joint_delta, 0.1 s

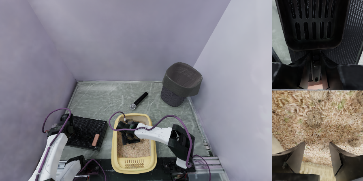R joints 63 107 71 -44 4 52, 144 14 34, 15 12 -98, 19 -98 -9, 61. L joints 15 58 39 -53 -18 -63, 181 377 85, 21 37 -90, 97 -19 14, 22. Camera -50 -2 858, 63 -4 -78, -3 -100 3

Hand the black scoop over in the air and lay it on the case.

R496512506431493500499 L502497493486491499478
